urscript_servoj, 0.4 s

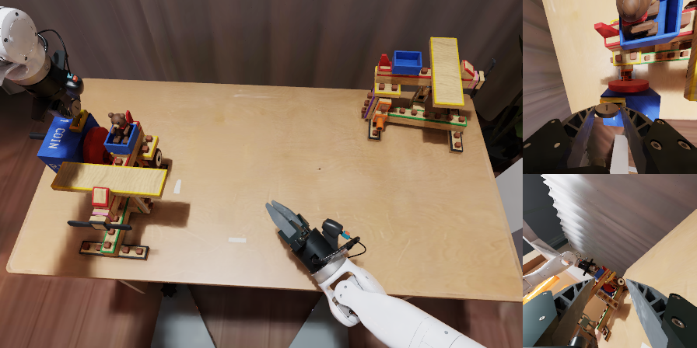R joints -73 -39 20 -92 107 -25 41, 396 -51 137, 67 72 19, 50 -24 -83, 49. L joints -19 -43 38 -58 -21 0 -65, 567 400 221, 22 3 -97, -97 11 -22, 36. Camera 105 -46 829, 47 3 -88, 7 -100 0
servoj([-1.2747, -0.6769, 0.3404, -1.6105, 1.8731, -0.4297, 0.7137]) # right
rq_move(101) # right
servoj([-0.3370, -0.7578, 0.6688, -1.0056, -0.3709, -0.0081, -1.1422]) # left
rq_move(143) # left

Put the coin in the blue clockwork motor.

rq_move(100) # right
servoj([-0.2874, -0.7749, 0.6535, -0.9133, -0.4214, -0.0220, -1.1516]) # left
rq_move(255) # left
